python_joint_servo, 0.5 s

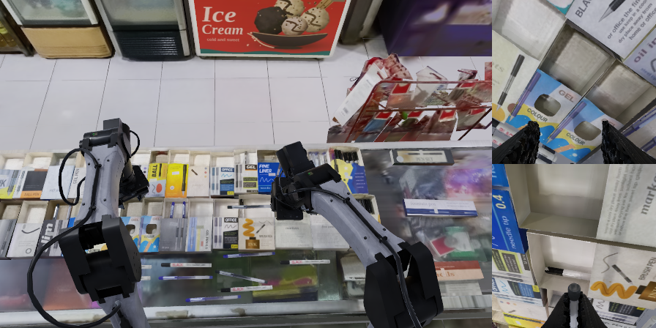R joints 21 107 82 -49 -11 111, 370 -51 100, 17 28 -94, -98 0 -18, 8. L joints 10 125 110 -79 -7 -23, 396 327 99, -10 11 -99, 53 -84 -15, 44. Camera 40 48 934, 48 -3 -88, -4 -100 1
right.servo_j([0.368, 1.872, 1.428, -0.853, -0.199, 1.931])
right.gripper.move(0.008)
left.servo_j([0.181, 2.189, 1.924, -1.381, -0.127, -0.396])
left.gripper.move(0.044)

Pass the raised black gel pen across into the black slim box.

right.servo_j([0.371, 1.900, 1.452, -0.857, -0.180, 1.944])
right.gripper.move(0.000)
left.servo_j([0.015, 2.113, 1.880, -1.423, -0.093, -0.887])
